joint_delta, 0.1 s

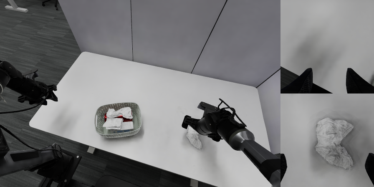R joints 20 90 -49 -11 42 35, 290 -224 97, 22 -3 -98, -14 -99 0, 99. L joints 42 75 -52 -12 66 14, 202 432 170, 15 -7 -99, 58 -80 14, 41. Camera 25 -39 703, 52 16 -84, 29 -96 0

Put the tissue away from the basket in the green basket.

R485505510502488479501 L500500500500500500499
